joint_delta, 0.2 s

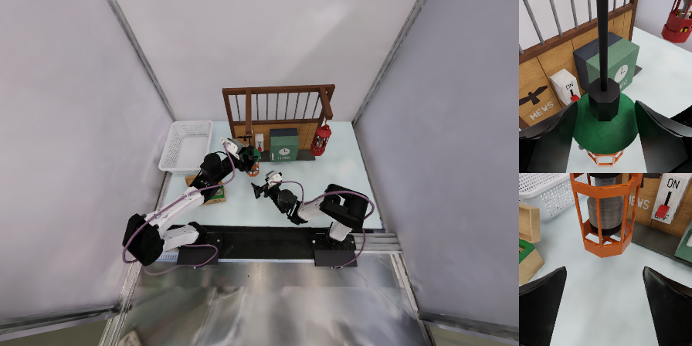R joints 63 96 25 71 28 0, 257 24 149, 82 57 1, 57 -82 -1, 84. L joints -34 64 41 22 9 0, 310 68 290, 73 -68 -1, -68 -73 1, 65. Camera -180 7 961, 50 2 -86, 1 -100 -2

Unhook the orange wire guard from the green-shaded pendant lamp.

R500500500500500500501 L493527521524489500501
